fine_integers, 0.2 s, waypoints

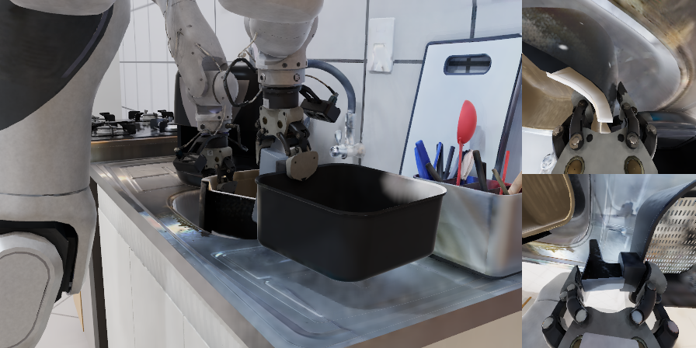R 333 -200 137, 6 7 -100, 17 -98 -6, 101. L 352 126 16, 0 -6 -100, -44 89 -6, 30. Camera -90 -913 320, 46 86 -22, 88 -47 0
33252,-20011,13747,-30592,-2601,-1049,10139,35203,12580,1601,7126,-30429,958,3038

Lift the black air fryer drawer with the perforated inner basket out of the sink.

32900,-20822,15383,-30554,-2877,-1044,6018,35242,12395,2933,6921,-30552,907,0
